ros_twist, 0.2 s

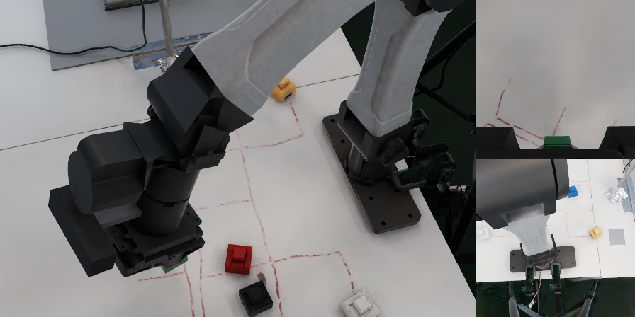R 304 70 66, 36 11 -93, 29 -96 0, 29. Camera 310 375 721, -16 -52 -84, -96 29 0

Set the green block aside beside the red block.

twist: {linear: {x: -0.037, y: 0.000, z: -0.157}, angular: {x: -0.06, y: 0.15, z: -0.02}}
gripper: {position: 0.021}
